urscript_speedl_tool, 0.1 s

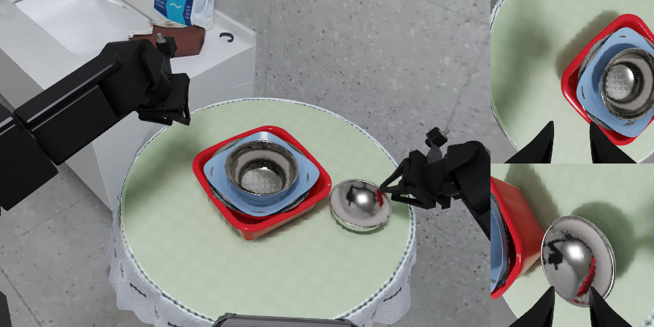R 281 669 549, -55 77 32, 79 61 -12, 30. L -112 558 619, 29 92 27, 95 -24 -21, 32. Camera 769, 1 74 68, 100 -1 0

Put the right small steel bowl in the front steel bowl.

speedl(in_tool([0.002, 0.041, -0.007, -0.01, 0.00, 0.07]), a=5) # right
rq_move(176) # right
speedl(in_tool([0.000, 0.000, 0.000, 0.00, 0.00, 0.00]), a=5) # left
rq_move(172) # left
